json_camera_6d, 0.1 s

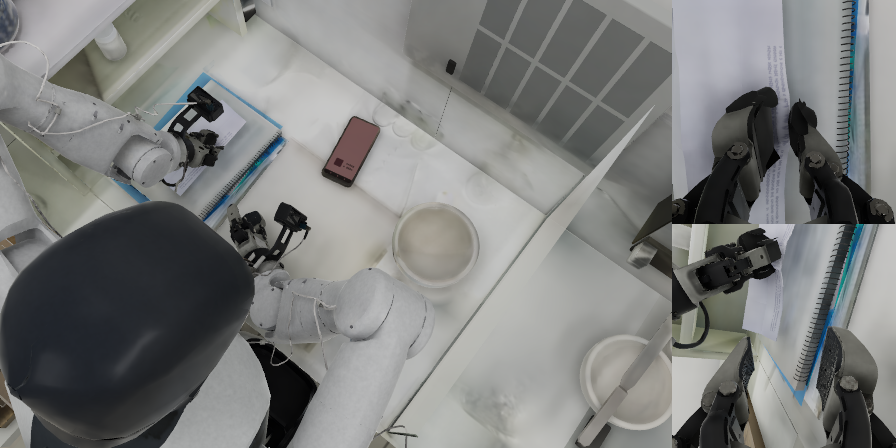R -197 -23 1178, -39 -77 51, 45 33 83, 49. L -261 -164 1238, 37 -18 91, 78 59 -20, 8. Camera 1200, 0 -32 -95
{"right": {"position": [-0.197, -0.023, 1.178], "rotation": [0.808, -0.548, -0.217, 0.445, 0.328, 0.833], "gripper": 0.049}, "left": {"position": [-0.261, -0.164, 1.238], "rotation": [0.504, -0.786, -0.359, 0.781, 0.592, -0.199], "gripper": 0.008}}

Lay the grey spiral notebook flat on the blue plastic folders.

{"right": {"position": [-0.197, -0.023, 1.177], "rotation": [0.808, -0.547, -0.217, 0.446, 0.328, 0.833], "gripper": 0.048}, "left": {"position": [-0.253, -0.153, 1.249], "rotation": [0.502, -0.787, -0.358, 0.782, 0.590, -0.200], "gripper": 0.000}}
